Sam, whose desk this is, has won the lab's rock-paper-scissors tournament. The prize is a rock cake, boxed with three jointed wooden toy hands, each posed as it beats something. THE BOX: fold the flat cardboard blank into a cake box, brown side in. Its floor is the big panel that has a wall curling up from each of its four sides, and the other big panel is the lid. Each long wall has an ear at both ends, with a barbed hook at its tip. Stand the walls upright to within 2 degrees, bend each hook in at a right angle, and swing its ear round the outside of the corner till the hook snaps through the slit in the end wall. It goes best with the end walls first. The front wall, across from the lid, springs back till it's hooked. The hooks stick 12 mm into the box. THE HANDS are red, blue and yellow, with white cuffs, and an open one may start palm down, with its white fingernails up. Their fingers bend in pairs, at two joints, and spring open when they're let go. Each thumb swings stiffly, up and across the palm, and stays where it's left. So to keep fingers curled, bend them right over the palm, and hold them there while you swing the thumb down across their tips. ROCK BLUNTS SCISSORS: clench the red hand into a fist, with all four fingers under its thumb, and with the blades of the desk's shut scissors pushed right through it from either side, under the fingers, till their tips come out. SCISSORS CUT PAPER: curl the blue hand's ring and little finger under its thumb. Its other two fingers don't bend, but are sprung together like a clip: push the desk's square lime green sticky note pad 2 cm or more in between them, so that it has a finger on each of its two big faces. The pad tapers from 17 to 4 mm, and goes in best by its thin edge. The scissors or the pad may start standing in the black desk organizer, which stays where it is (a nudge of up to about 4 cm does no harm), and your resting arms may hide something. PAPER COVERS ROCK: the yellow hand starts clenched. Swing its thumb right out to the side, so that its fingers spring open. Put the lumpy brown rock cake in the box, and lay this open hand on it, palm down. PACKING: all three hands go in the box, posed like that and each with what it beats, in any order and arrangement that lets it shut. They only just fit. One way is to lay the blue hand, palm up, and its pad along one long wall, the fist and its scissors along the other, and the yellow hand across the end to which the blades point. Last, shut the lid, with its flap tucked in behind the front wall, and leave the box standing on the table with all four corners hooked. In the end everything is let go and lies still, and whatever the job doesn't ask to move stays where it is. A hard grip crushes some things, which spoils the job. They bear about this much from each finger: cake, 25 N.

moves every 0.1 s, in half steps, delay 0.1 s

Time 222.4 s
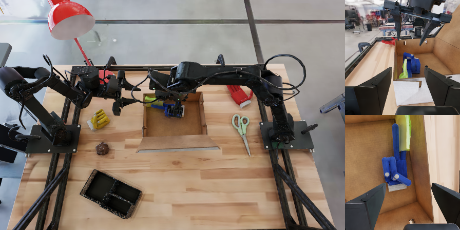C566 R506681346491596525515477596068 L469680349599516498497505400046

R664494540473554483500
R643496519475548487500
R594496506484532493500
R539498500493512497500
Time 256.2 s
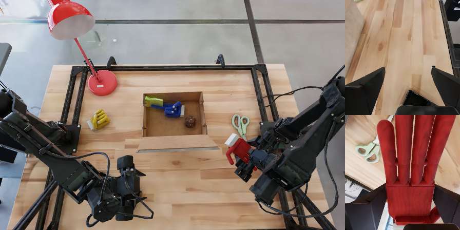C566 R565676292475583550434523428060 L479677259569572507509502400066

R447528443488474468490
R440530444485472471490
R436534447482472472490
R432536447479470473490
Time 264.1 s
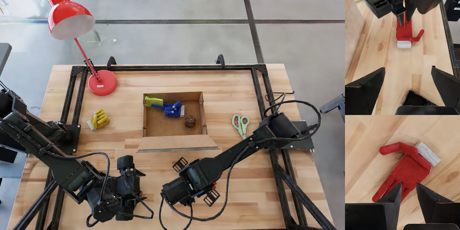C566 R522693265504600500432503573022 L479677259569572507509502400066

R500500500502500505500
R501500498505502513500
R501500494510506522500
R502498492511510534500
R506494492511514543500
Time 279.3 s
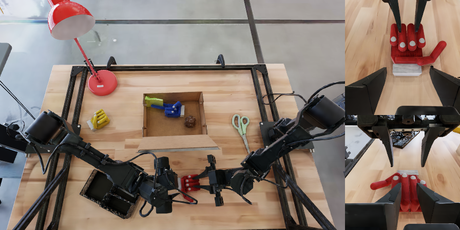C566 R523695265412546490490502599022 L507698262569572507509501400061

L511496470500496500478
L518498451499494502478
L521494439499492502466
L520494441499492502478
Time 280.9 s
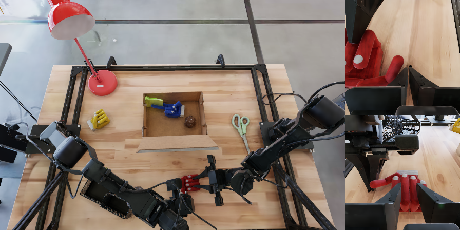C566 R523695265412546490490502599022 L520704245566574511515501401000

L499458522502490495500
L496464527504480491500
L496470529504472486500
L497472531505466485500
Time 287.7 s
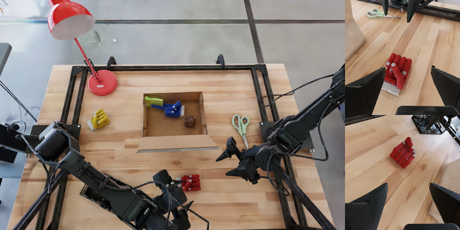C566 R549684279429568481439454565062 L515682255572560535543502410066

R562510533530464492500
R552510526525468494500
R539510520518476495500
R524508511510486498500
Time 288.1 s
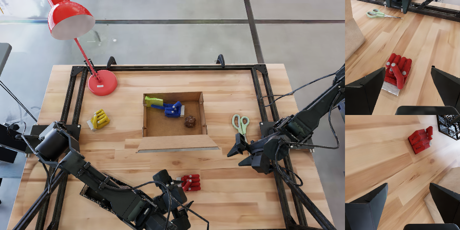C566 R560685284437575479425448541062 L515682255572560535543502410066

R509502504504494500500
hold
hold
hold
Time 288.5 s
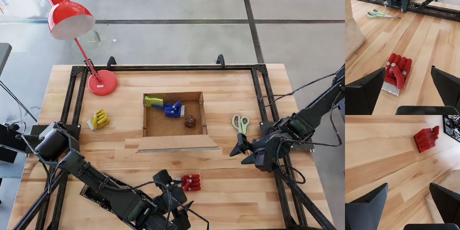C566 R563686285439576478422447534062 L515682255572560535543502410066

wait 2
R501502503
R498504508503500497500
R497510516510498493500
R495514524516498490500
R497516531519496487500
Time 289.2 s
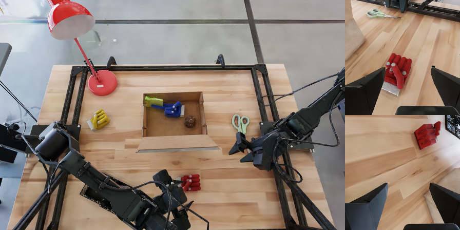C566 R562687288441579481421448531062 L515682255572560535543501410066

R498520539521494483500
R500522544523492480500
R502524549522492475500
R505524553520492472500
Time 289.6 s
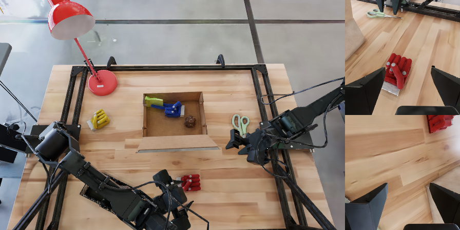C566 R562690295450586490415453522062 L515682255572560535543501410066

R510526555516490470500
R515524558513488466500
R518524557508488464500
R522520554501488463500
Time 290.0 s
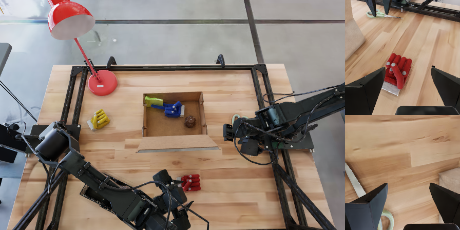C566 R563695306469595498405470512062 L515682255572560535543501410066

R527518552496488465500
R529516548489488466500
R531514543484490468500
R533510539478490472500
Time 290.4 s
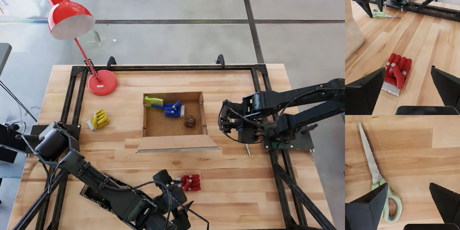C566 R569699317497600492400497503062 L515682255572560535543501410066

R531506534473492477500
R530502531469494481500
R527500528466494487500
R523498526466496493500
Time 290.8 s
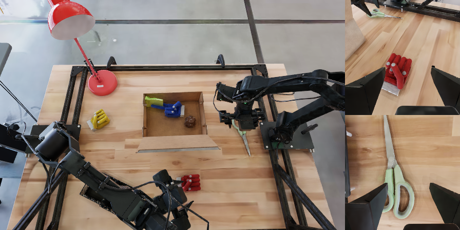C566 R574700323511597476401510498062 L515682255572560535543501410066

R520496523466500498500
R518494519467502500500
R516494518470502504500
R512494517473502507500
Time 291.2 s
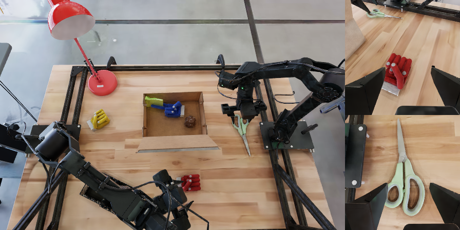C566 R578699328513588454401512495062 L515682255572560535543501410066

R509494515476504509500
R508494512480506511500
R507494510483504508500
R505496509489504506500
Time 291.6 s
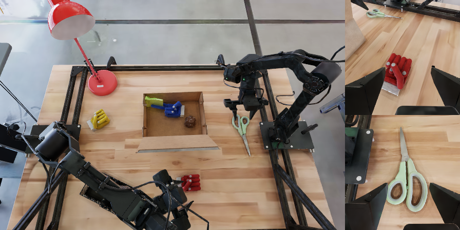C566 R580698331506579439400505496062 L515682255572560535543501410066

R502498505494502504500
hold
hold
hold
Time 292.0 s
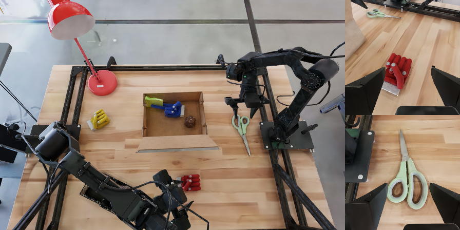C566 R581698332504576435400502497062 L515682255572560535543501410066

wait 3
L499504502500502504500
L501514507501508516500
L499530513498516532500
L494540519497524545500
L484542521493526554500
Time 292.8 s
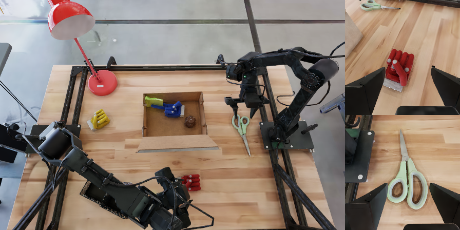C566 R581698332504576435400503498062 L515686257564571530536506407066

L474540519488528556500
L466530517482526553500
L465522515481522546500
L469510510483518536500
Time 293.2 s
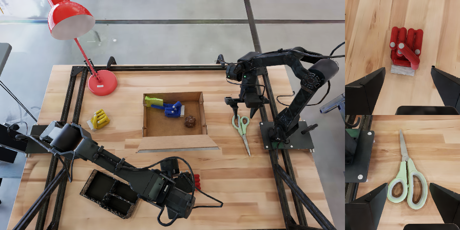C566 R581698332504576435400503498062 L509692261537592513517507402066

L480506506490510522500
L490502502496504509500
hold
hold
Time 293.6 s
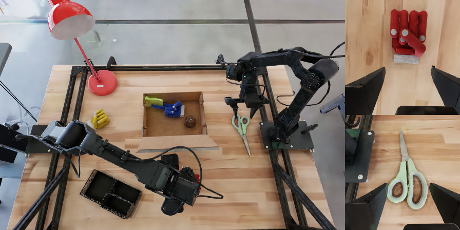C566 R581698332504576435400503498062 L506693262525597505510502401066

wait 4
R500504496 L503512499
R500506491 L507524503500502500500
R499506488500498500500 L507528503
R499506488 L505524502500504500500
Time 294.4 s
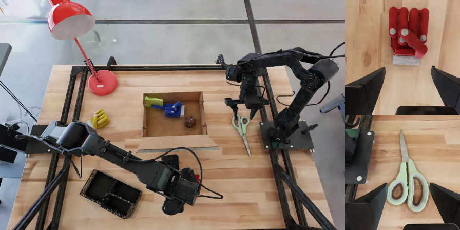C566 R581698331504576435400503497062 L506696263525597505509502400066

R500504491 L505522502
R499504493 L504518500
R500504491 L504516500
R500506491499498502500 L504516500
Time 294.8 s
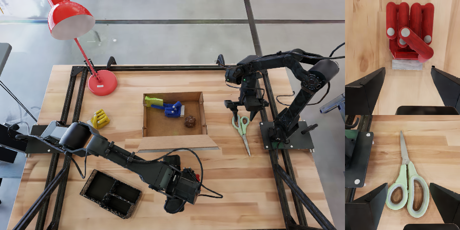C566 R581699329504576435400503496062 L507700263525597504508502400066

R500506491 L504516502
R500506491 L502514501
R502504492 L503512499
R501504494 L502512501
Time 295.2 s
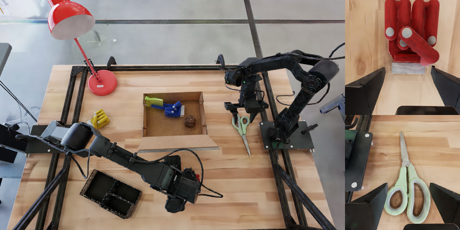C566 R581700328505576435400502495062 L508703263525597504508502400066

R500504496 L504510502500502500500
R500504496 L503508499
R501504494500498500500 L503508499
R499504493 L503506499
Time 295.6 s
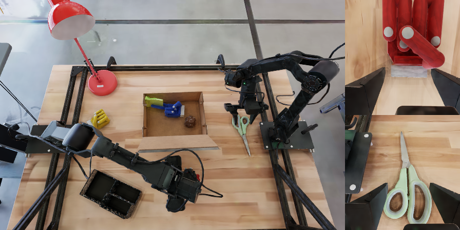C566 R581701327505576435400502495062 L509705263524597504507502400066

R500504491 L502506501
R500504491 L502508501
R500504491 L503508499
R500504491 L500508500
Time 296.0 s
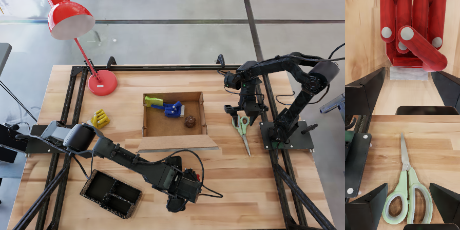C566 R581702325505576435400502494062 L509706263525597504507502400066

R502506492 L502506501
R500504496 L502504501
R499502497500498500500 L501502498500500500460
R499502497 L501500498498500499460
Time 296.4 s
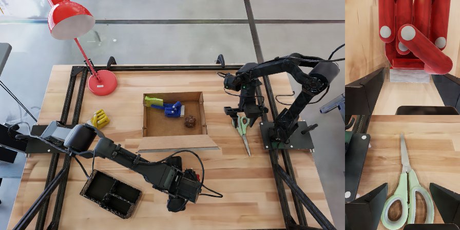C566 R581703324505576435400502494062 L509707263524597504507502400060

L502500501500500500460
L500500500500500500460
L500498500501500498460
L499500502500500500460
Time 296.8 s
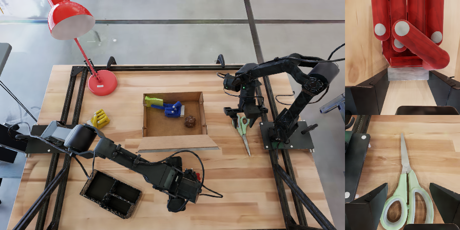C566 R581703323506576435400502493062 L509707263525597504507502400049

hold
hold
hold
hold
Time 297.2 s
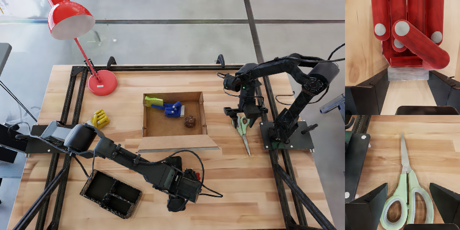C566 R581703323506576435400502493062 L509707263524597504507502400049

R501504498500500500495
R500508500500502500495
R500510500
R500510500
R500508500
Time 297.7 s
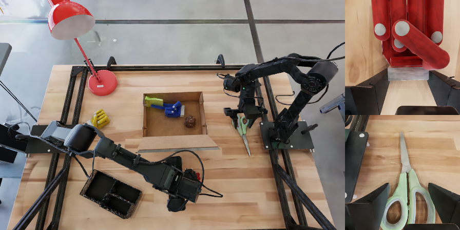C566 R581704323505576435400502494057 L509707263524597504507502400049

R500508500
R500508500
R500510500
R502508501
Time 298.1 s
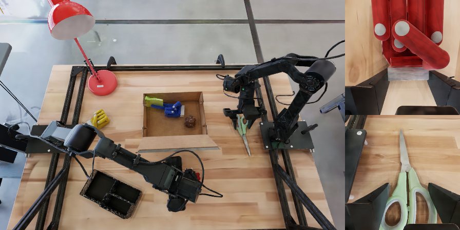C566 R580706323505575435400502495057 L509707263524597504507502400049

R502506501
R502506501
R502508501
R504510502
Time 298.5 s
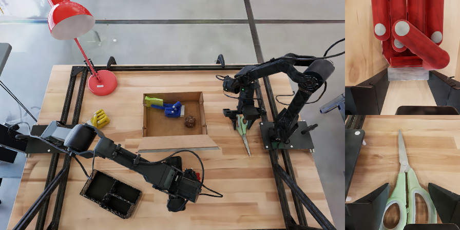C566 R580706322504575434400501495057 L509707263524597504507502400049

R504508502
R504506502
R504506502502500496460
R504506502502500496460
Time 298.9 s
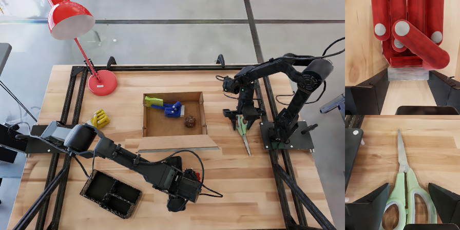C566 R580707322503574433400501496057 L509707263524597504507502400049

R504504502503500499460
R505504502501500498460
R505506502501498498460
R504504502
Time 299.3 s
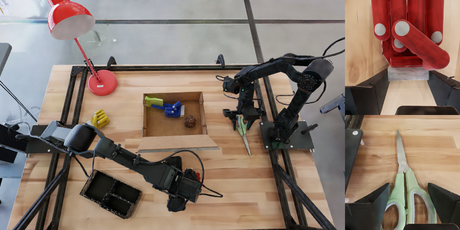C566 R580707322503574433400501496056 L509707263524597504507502400049

R504504502
R504506502
R504506502
R505504502
R505504502
R504506502
R504506502
R504504502
R505504502
R504506502
R504506502
R505504502
R505504502
R504506502
R504504502
R504500502
R504500502
R503500503
R505500502
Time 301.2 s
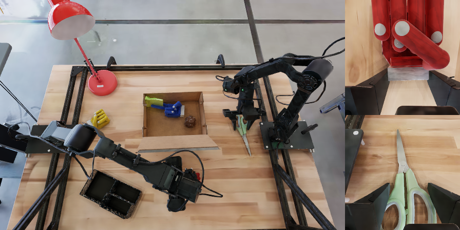C566 R580707322504574433400501496056 L509707263524597504507502400049

R503500503
hold
hold
hold
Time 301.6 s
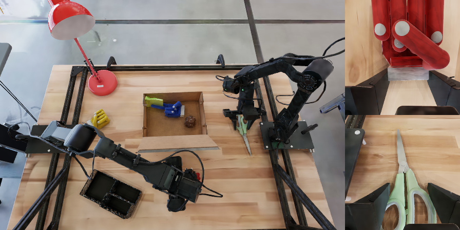C566 R580707323504575434400502495056 L509707263524597504507502400049

hold
R501498503
R501494503
R502494501
R500494500
R500488500500500500460
R500482500500500500460
